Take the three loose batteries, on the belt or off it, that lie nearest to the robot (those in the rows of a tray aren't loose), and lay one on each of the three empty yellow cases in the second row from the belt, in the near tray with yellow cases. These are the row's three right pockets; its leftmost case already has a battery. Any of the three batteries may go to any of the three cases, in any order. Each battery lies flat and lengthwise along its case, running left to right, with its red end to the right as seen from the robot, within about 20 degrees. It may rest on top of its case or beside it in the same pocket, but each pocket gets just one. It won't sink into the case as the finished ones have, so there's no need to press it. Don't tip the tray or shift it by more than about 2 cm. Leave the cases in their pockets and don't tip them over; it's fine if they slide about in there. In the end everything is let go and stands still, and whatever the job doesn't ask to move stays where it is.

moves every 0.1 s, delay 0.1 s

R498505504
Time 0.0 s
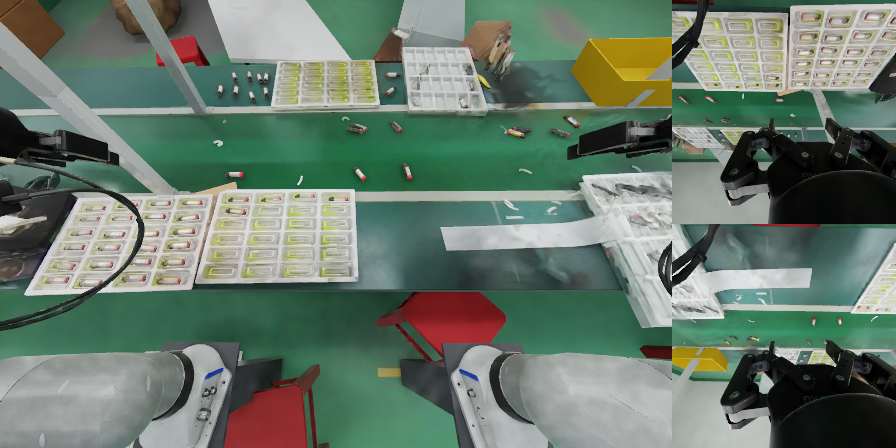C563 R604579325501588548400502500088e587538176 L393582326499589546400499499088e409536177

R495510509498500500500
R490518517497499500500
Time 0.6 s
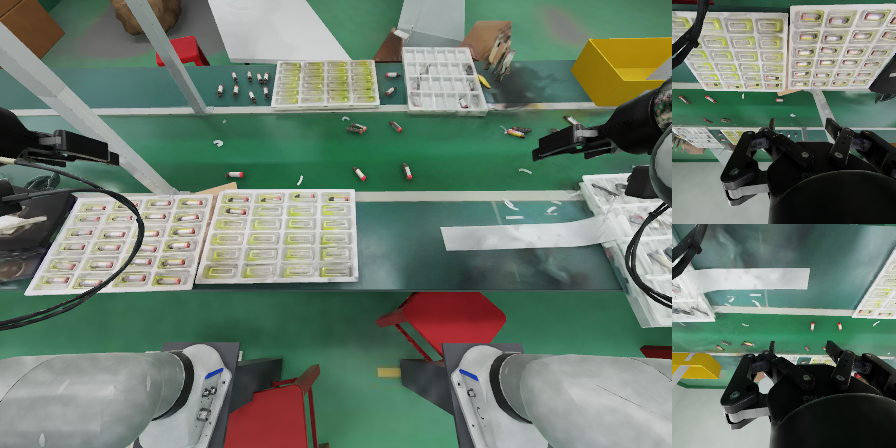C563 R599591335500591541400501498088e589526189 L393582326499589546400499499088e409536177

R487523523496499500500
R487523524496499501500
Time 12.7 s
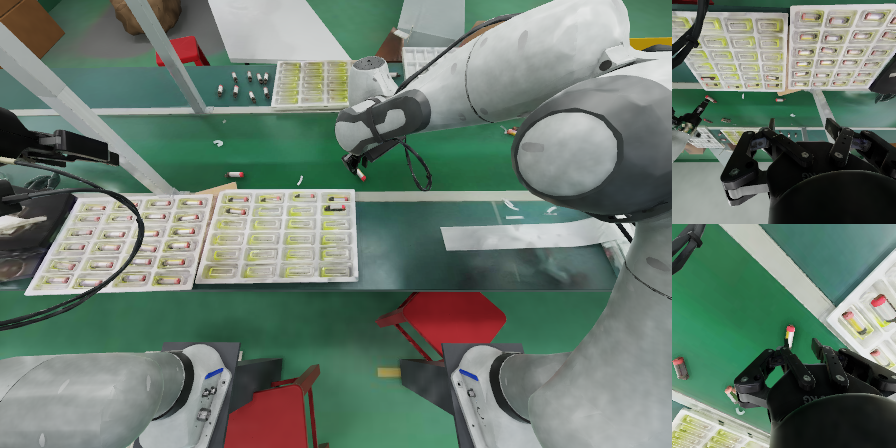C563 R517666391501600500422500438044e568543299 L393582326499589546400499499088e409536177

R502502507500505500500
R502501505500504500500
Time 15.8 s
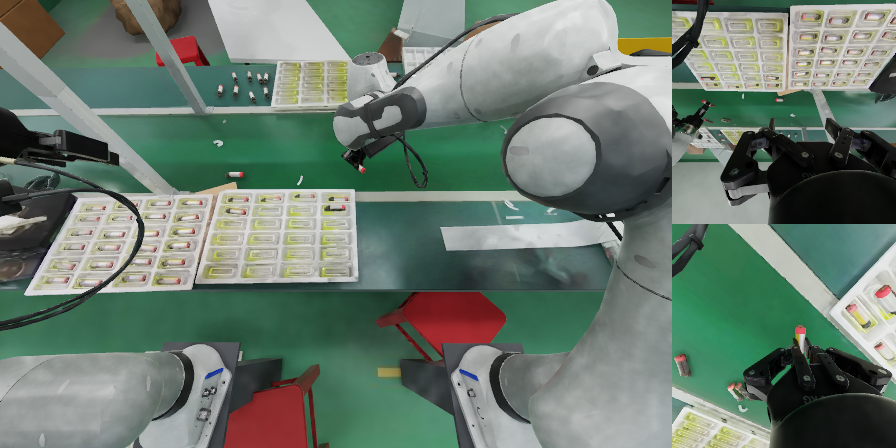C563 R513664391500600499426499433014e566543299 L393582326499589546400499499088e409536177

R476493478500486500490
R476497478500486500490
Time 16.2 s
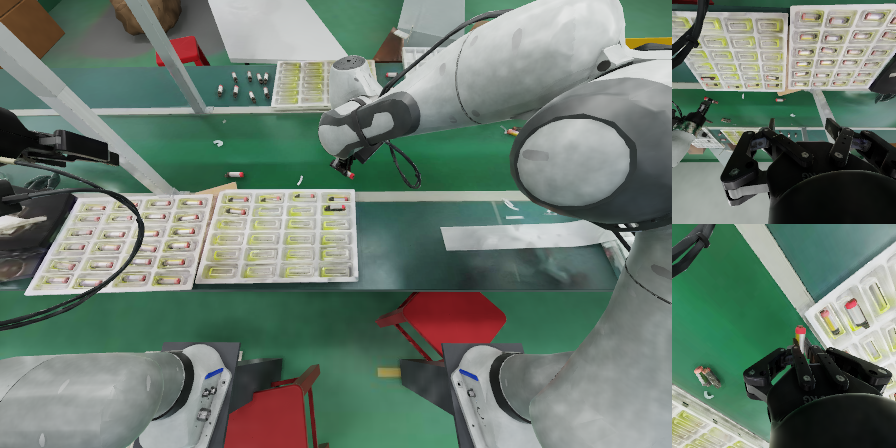C563 R501662380500600499443499418014e564540296 L393582326499589546400499499088e409536177

R474499479501487500490
R475498479500486500490
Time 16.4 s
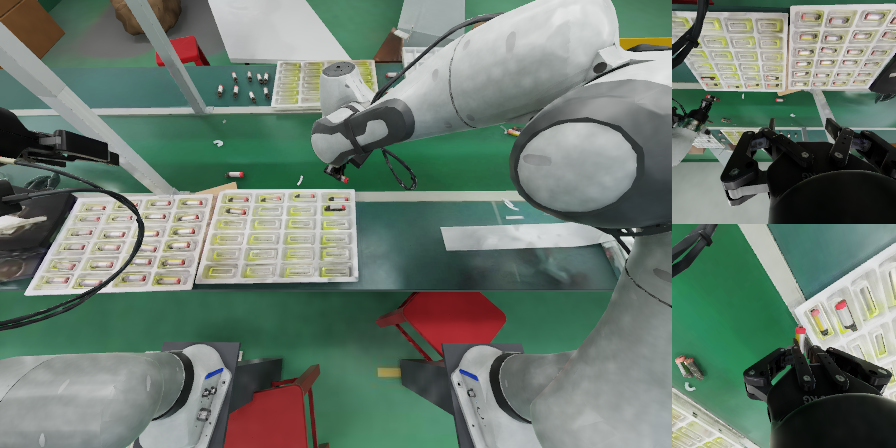C563 R497662377500600500449500414014e563540295 L393582326499589546400499499088e409536177

R475499479500486500490
R476499479500487500490
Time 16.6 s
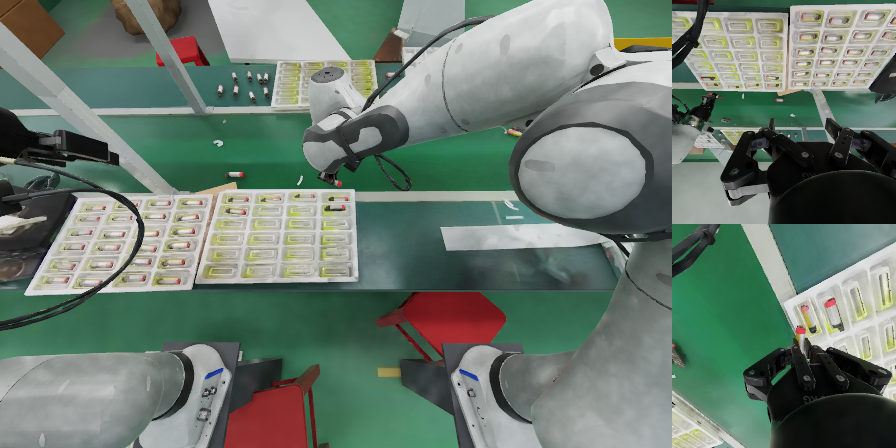C563 R492662373500600500459500409014e561539294 L393582326499589546400499499088e409536177

R476500478500487500490
R475499479500487500490
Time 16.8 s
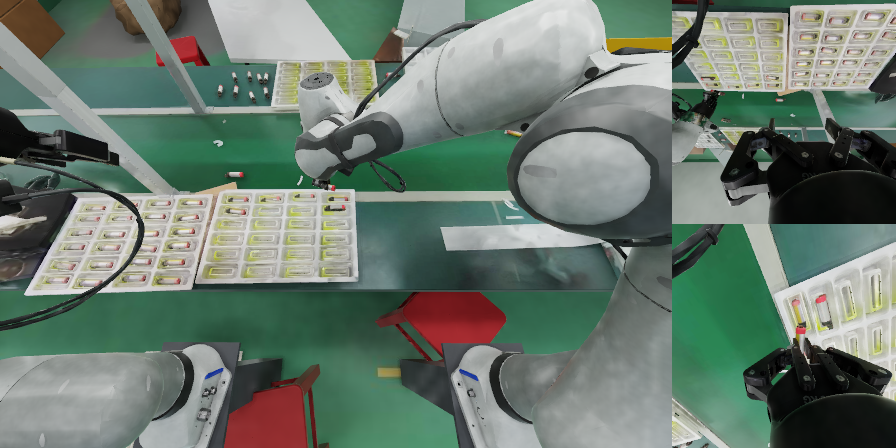C563 R486662368500600499468499405014e560539293 L393582326499589546400499499088e409536177

R476499480500487500490
R476500480500487499490
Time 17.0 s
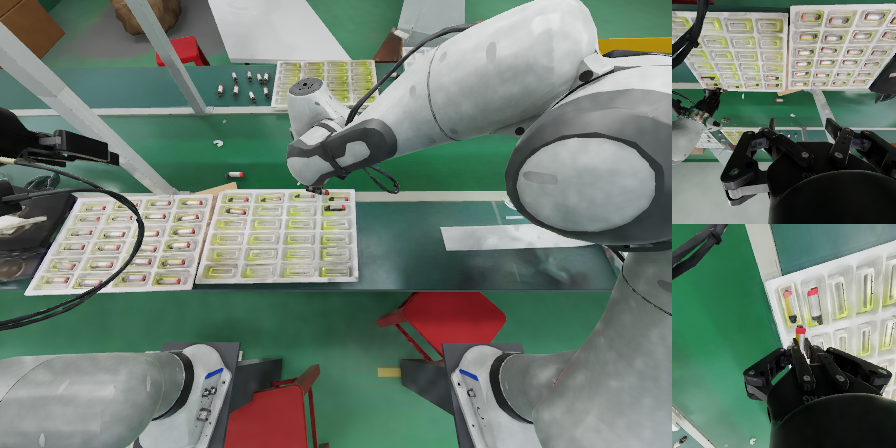C563 R481662363500600500478500402014e558539292 L393582326499589546400499499088e409536177

R479501482500488499490
R484500488500492500490
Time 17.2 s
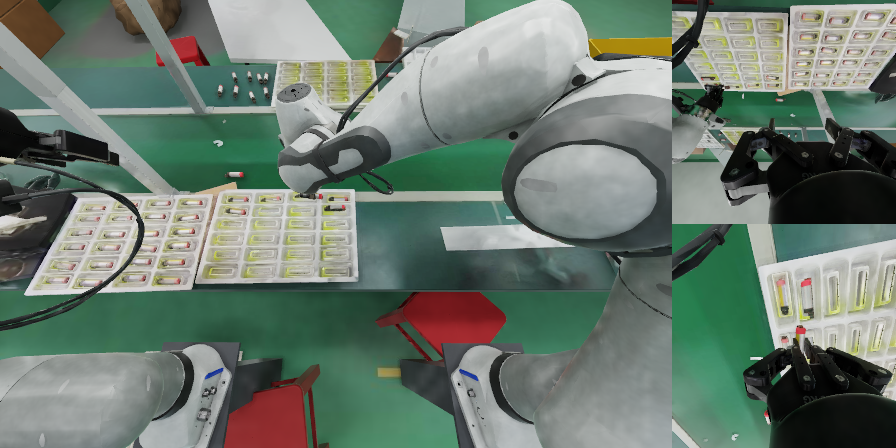C563 R476662359500600500487500401014e557540292 L393582326499589546400499499088e409536177

R489502492500494500490
R491505494500494500490
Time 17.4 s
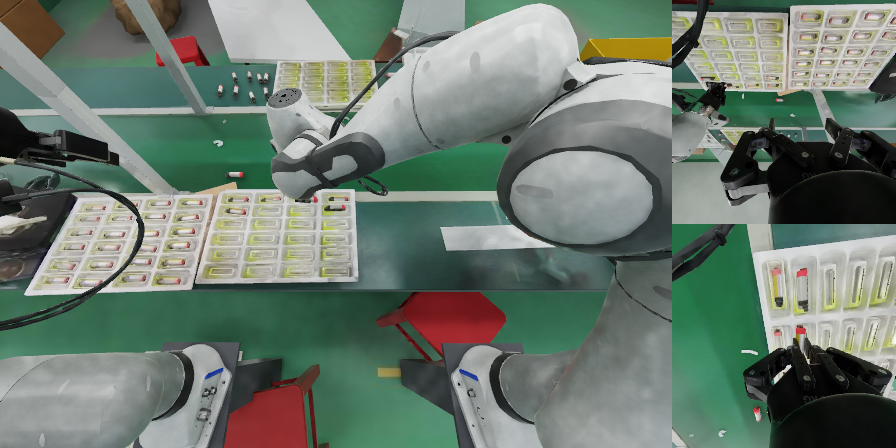C563 R474662357500600500491500400014e556540292 L393582326499589546400499499088e409536177

R489507492500494500490
R491505494500495500490
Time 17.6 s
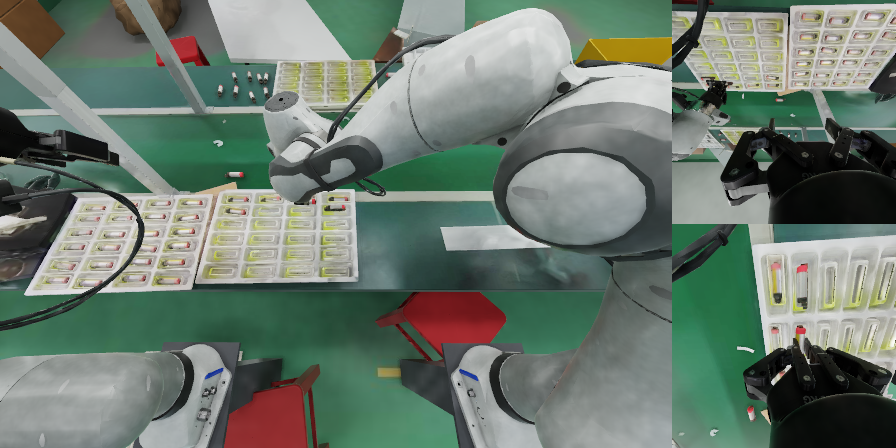C563 R472664355500600499496499400014e555541292 L393582326499589546400499499088e409536177

R494502496500496500490
R496501498
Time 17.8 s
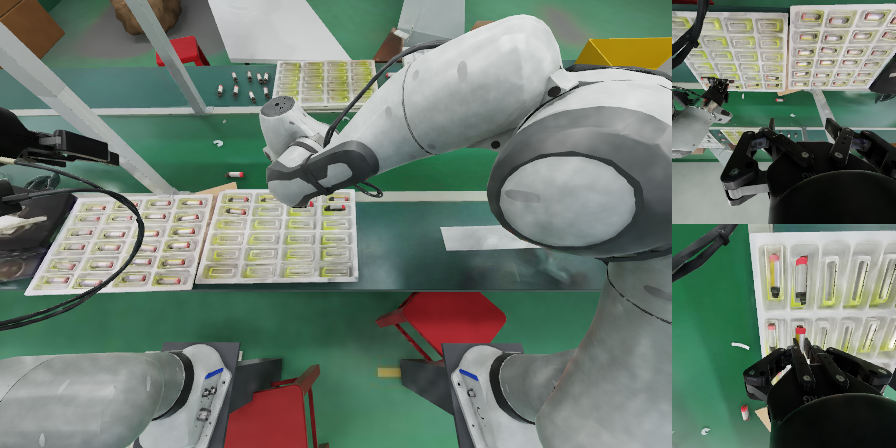C563 R471664355500600499499499400014e554541292 L393582326499589546400499499088e409536177

R497504498500498500490
R497506499500497500490
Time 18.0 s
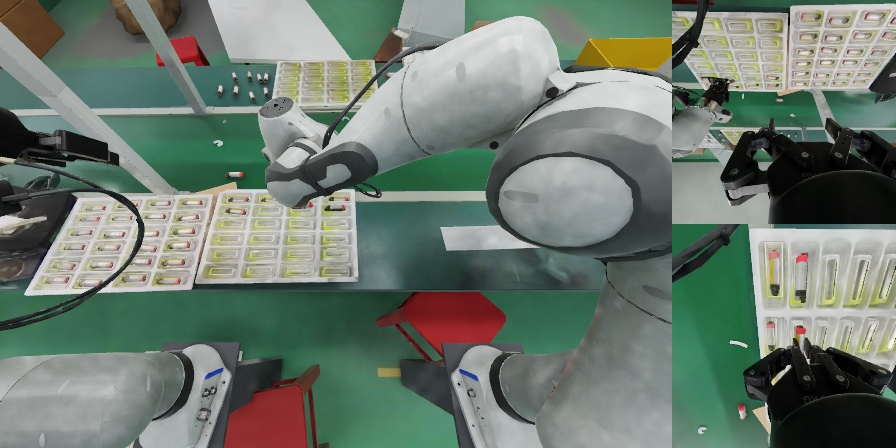C563 R470665354500600499500499400014e554542292 L393582326499589546400499499088e409536177

R497507499500496500490
R497506500
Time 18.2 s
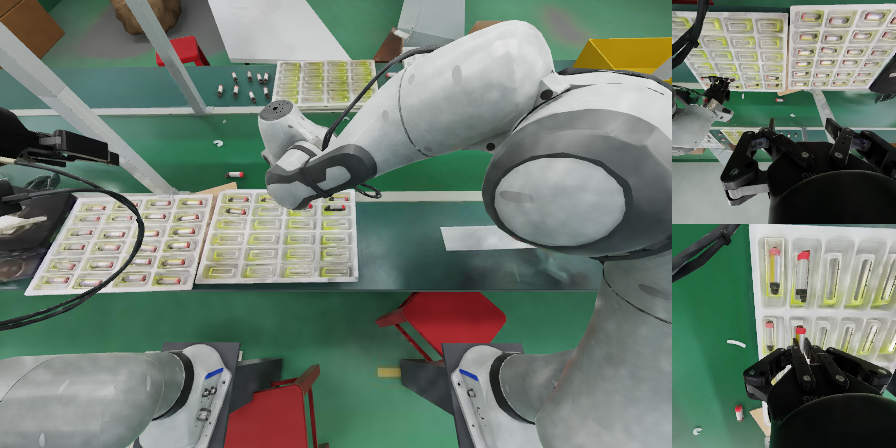C563 R470667354500600499503499400014e554543292 L393582326499589546400499499088e409536177

R498502500
hold
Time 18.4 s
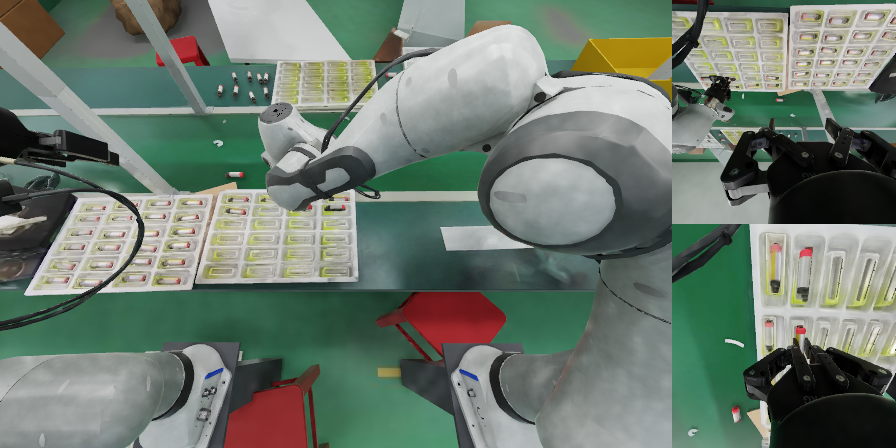C563 R470667354500600499504499400014e553543293 L393582326499589546400499499088e409536177

hold
hold
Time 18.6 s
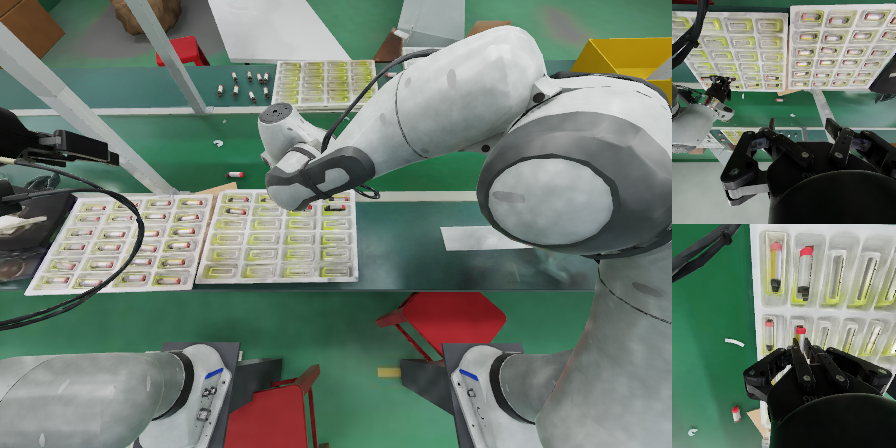C563 R470667354500600499504499400014e553543293 L393582326499589546400499499088e409536177

hold
R501502500
R501504500
R501506500
R501506501
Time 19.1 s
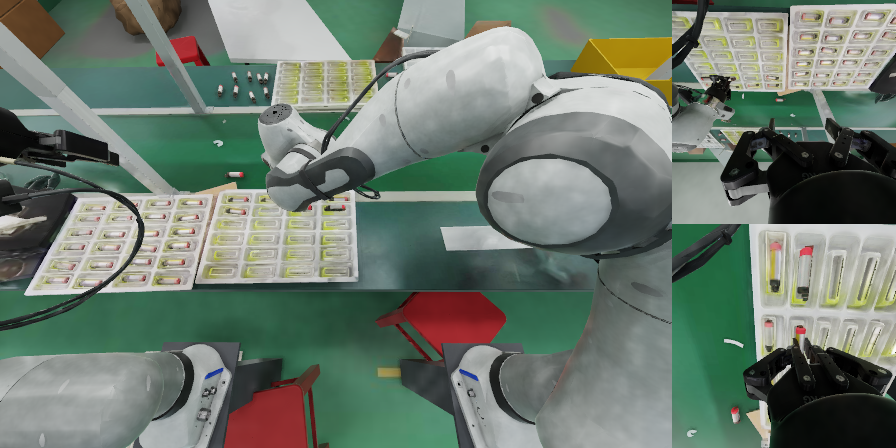C563 R470668354500600499504499400014e553544293 L393582326499589546400499499088e409536177

R501505501
R500503500
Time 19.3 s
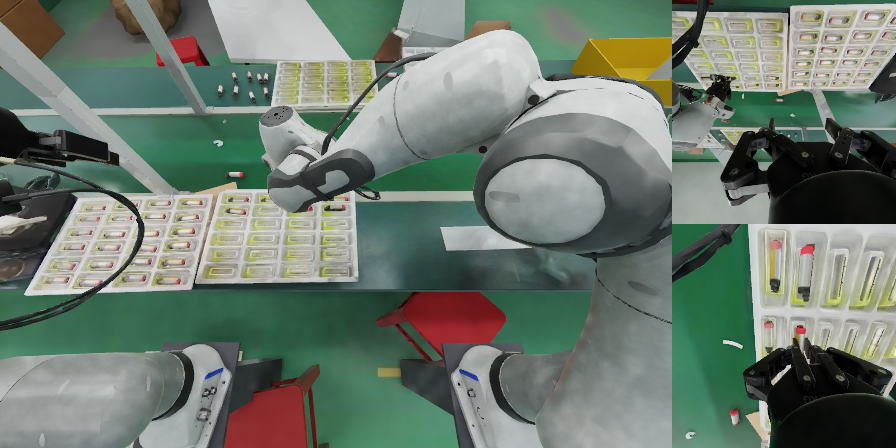C563 R470669354500600499504499400014e553544293 L393582326499589546400499499088e409536177

R500501500501500500519 L501505504499497500500
R500500500501500500519 L501510509498495500500
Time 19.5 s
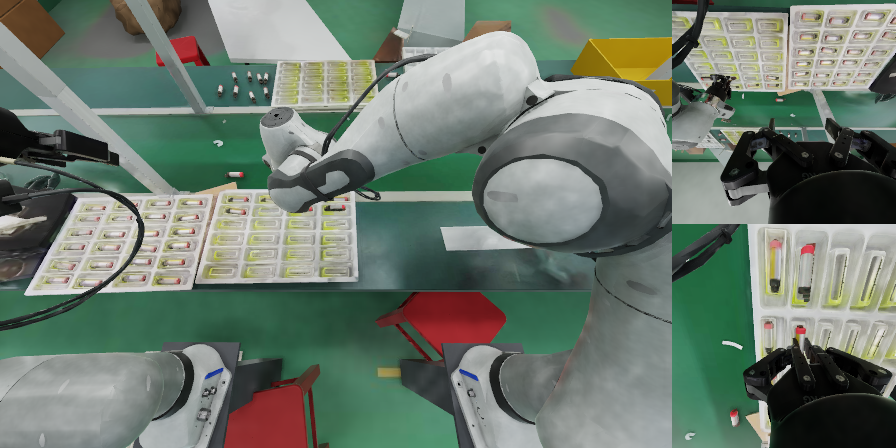C563 R470670354500600499504499400014e553544293 L393582326499589546400500497088e409536178

R500500500501500500519 L502518518497491500500
R501500500500500500511 L502523523496487500500
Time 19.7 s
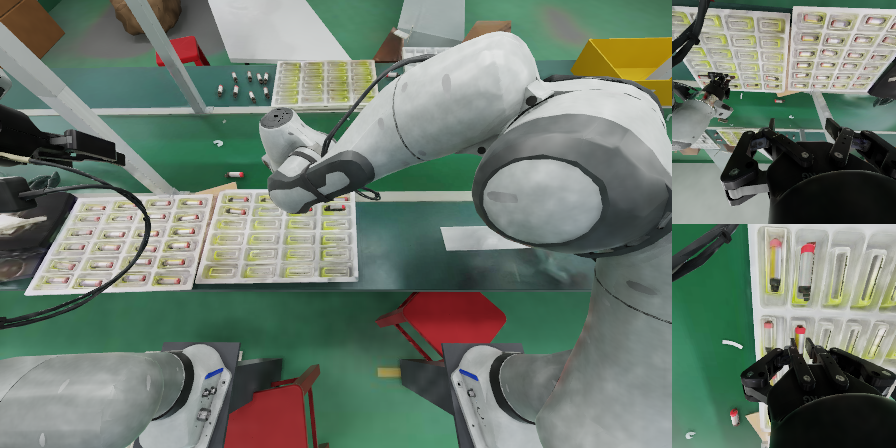C563 R470670354500600500504500400032e553544293 L394586329496590544400500491088e410532182

R501493500 L504525525496486500500
R500486500 L504523524496487500500
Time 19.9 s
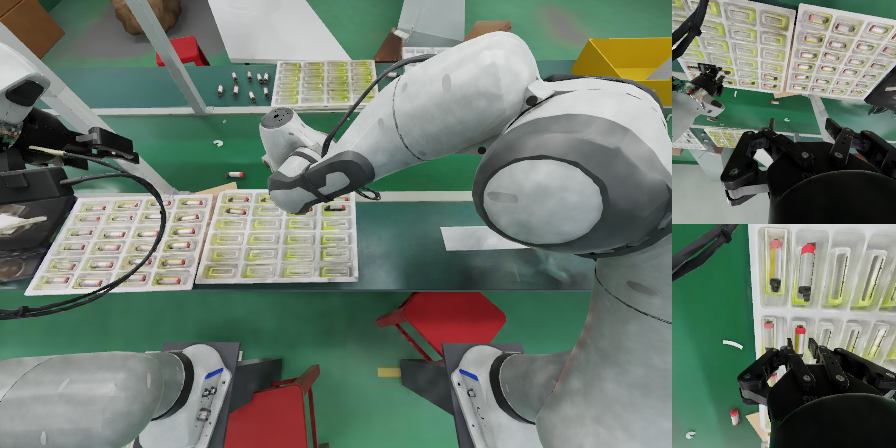C563 R470669354500600500504500400033e553543293 L395592334492591540402500481088e412526189

R504475498500502500500 L503523523496487499500
R507469495499504500500 L503523523496487499500
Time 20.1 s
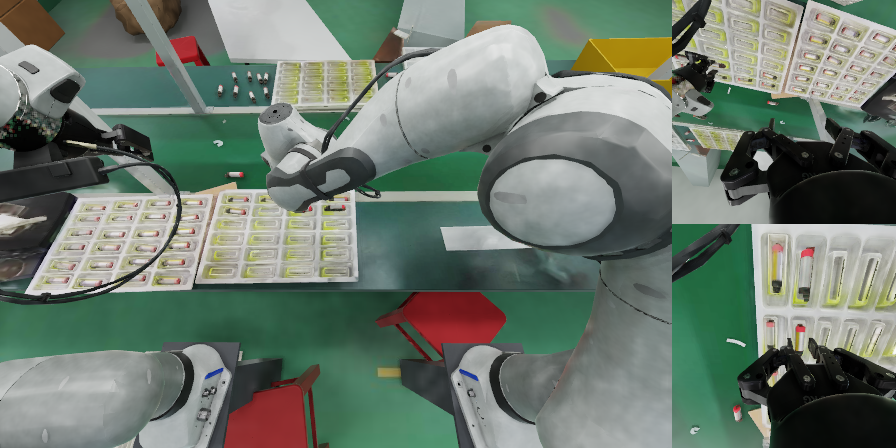C563 R470664354500600500502500400033e554541291 L395597338489593536404500471088e414521197

R515470491499507500512 L504524525497487499500
R520474488499508500512 L504524525497487499500
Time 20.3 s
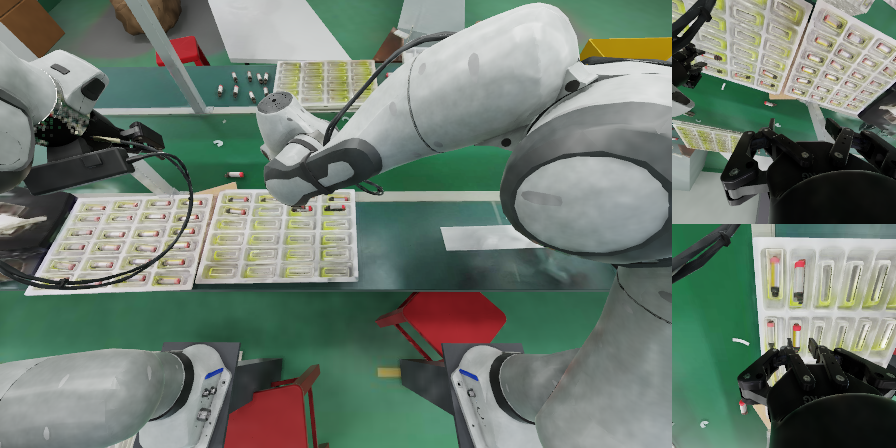C563 R473657353501600500497500400035e557536288 L396602343487594533407500462088e416516206

R524480485500508500518 L503523524496487499500
R524481485500508501509 L503523524496487499500
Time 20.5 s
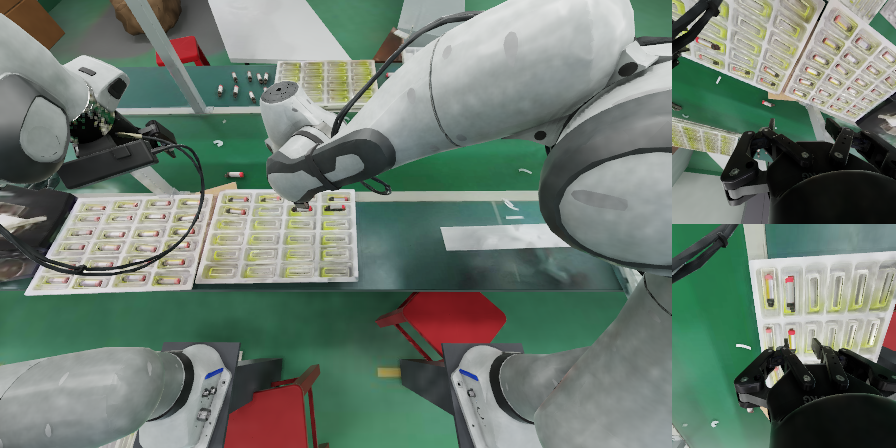C563 R478653350501600500491500400045e560531284 L397607348485595528412500453088e416513215

R525482485500508501515 L503523525496487498492
R526483485500509501507 L504524524497487498492
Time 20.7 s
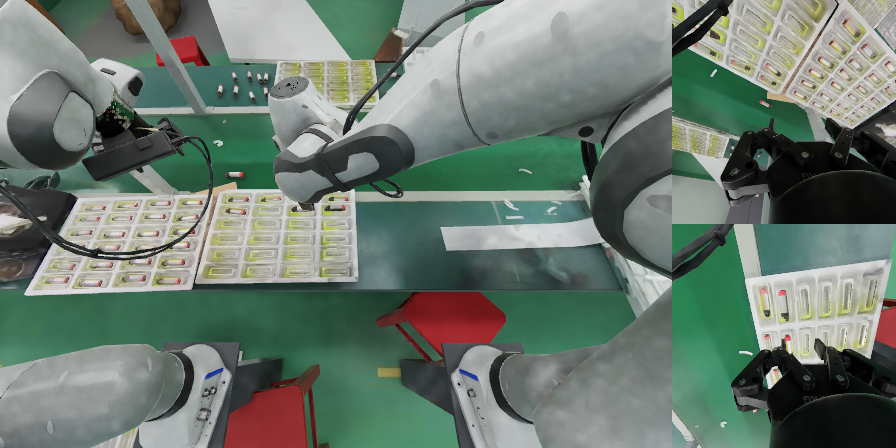C563 R483649348500600500485500401054e563527280 L397612352484596524417500445086e416511225

R526484485500509500514 L503524525497487498489
R525484484500508500508 L504524524497487498495
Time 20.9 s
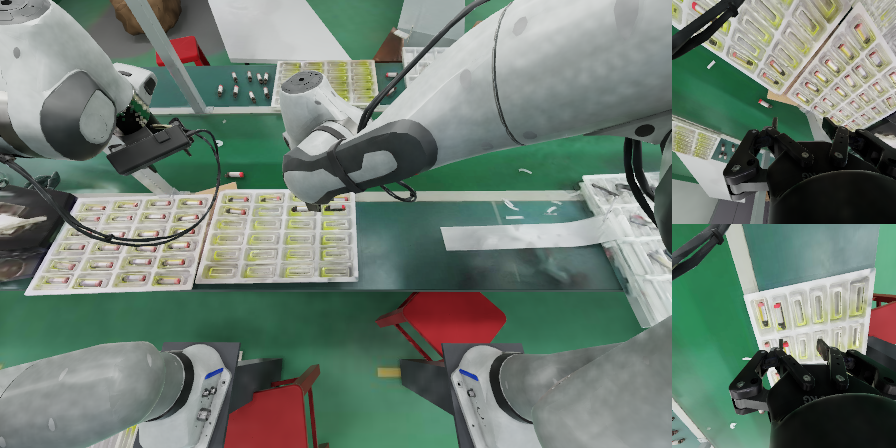C563 R489645345501600500478500402062e566522275 L398618357484597520422500437079e415510234

R526483485500508501514 L504524524497487498492
R527483485500508501507 L503524525497487498500
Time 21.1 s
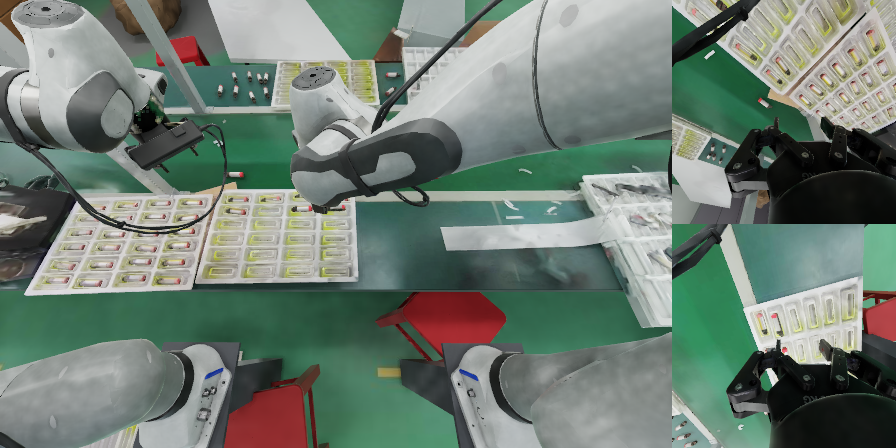C563 R494642342501600500472500404070e570519269 L399623362484597516429500430074e413510243

R527484485500508500514 L504524525497487498492
R525484484499508500507 L503525524497487497495
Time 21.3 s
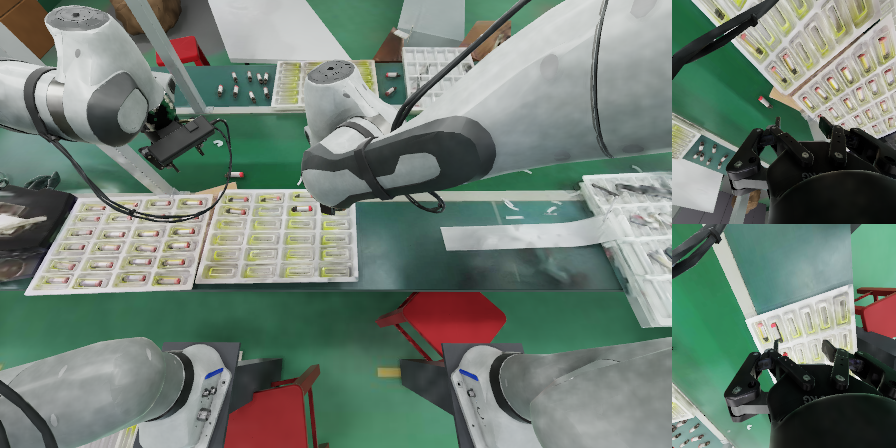C563 R500638339500600501466501406077e572516263 L400628367484598513436500423069e411511252

R525484484499508500511 L504524524497487497492
R527483485500508500500 L504524523498487497500
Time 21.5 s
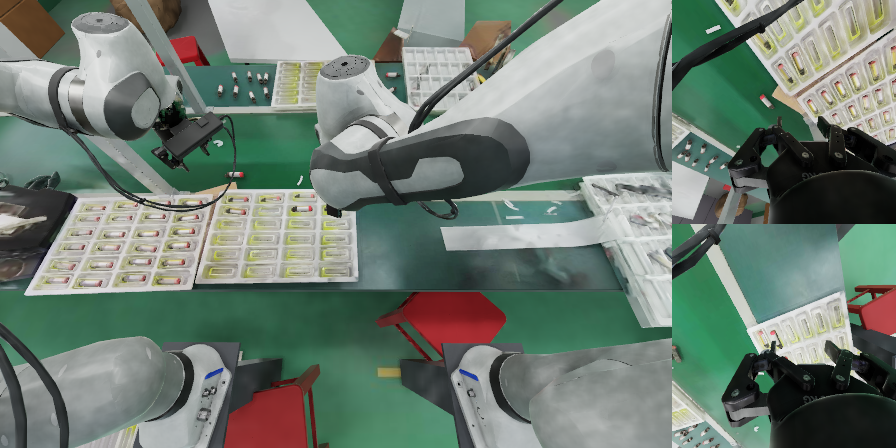C563 R505635336500600500460500408083e575513257 L400634371486599509444500417064e408513261

R527484485500508500505 L504524523498487497492
R526484485500509501500 L504525522498487497495
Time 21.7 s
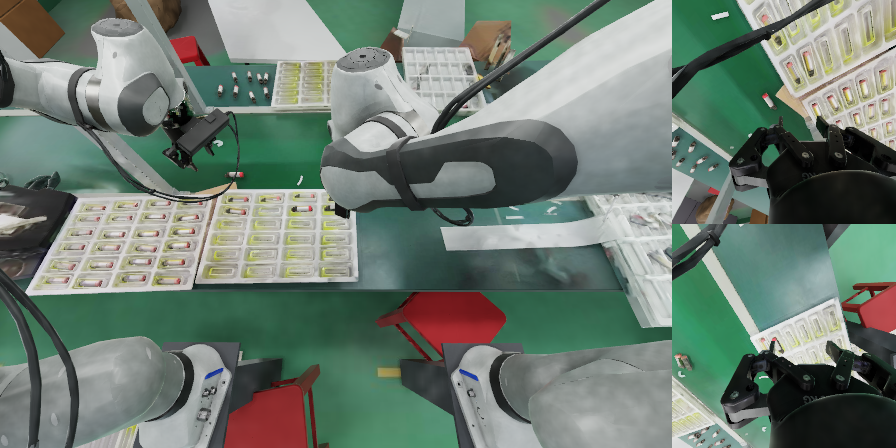C563 R511631333501600500454500411088e577511250 L401639376488599507453500412060e406515268

R526484486500509501500 L504526523498487497492
R526484485500508500500 L504526523498487497500
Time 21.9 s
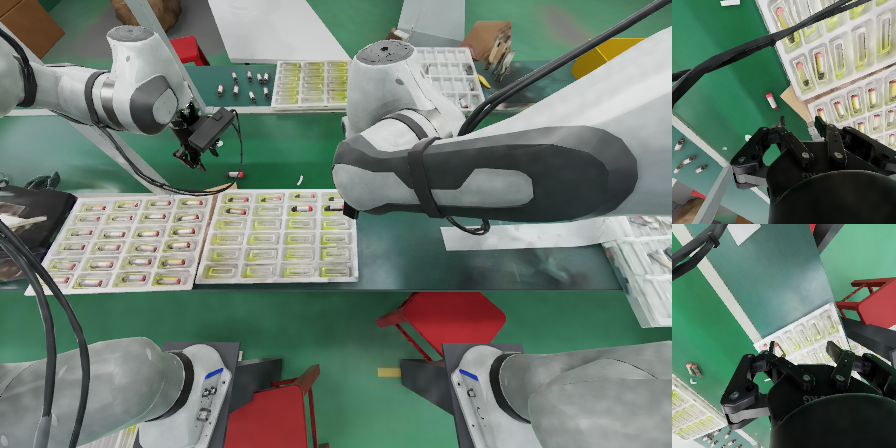C563 R518627330500600500447500415088e581510242 L402646381490599504464500407053e404520277

R519488488499505500500 L504526522498487496492
R513492492499503500500 L503526521499487496495
